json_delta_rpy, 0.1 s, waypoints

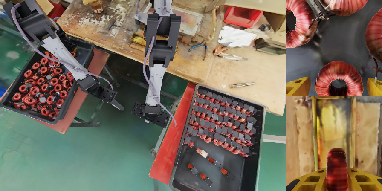R 409 25 92, -1 34 -94, 100 3 0, 18. L 170 510 -57, -6 23 -97, 99 17 -2, 65. Camera -77 -168 654, 23 12 -96, 41 -91 -1

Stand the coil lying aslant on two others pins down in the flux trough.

{"right": {"position": {"x": -4.2, "y": 2.1, "z": -19.5}, "rotation": {"roll": -0.4, "pitch": 1.5, "yaw": -0.6}, "grip": 0.00}, "left": {"position": {"x": -0.2, "y": 0.8, "z": 0.0}, "rotation": {"roll": 0.3, "pitch": -0.1, "yaw": -0.2}, "grip": 0.68}}
